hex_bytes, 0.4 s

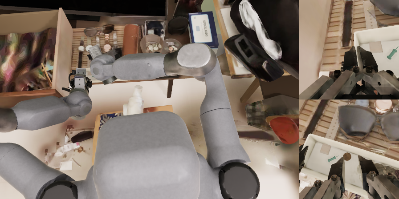R -249 1079 623, -24 85 46, 87 -1 49, 23. L -338 1105 613, -19 60 78, 97 22 7, 5. Camera 1139, -1 92 40, 100 1 0

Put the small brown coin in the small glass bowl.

7D47C58C58077F680FBDE800800800800800800FE4
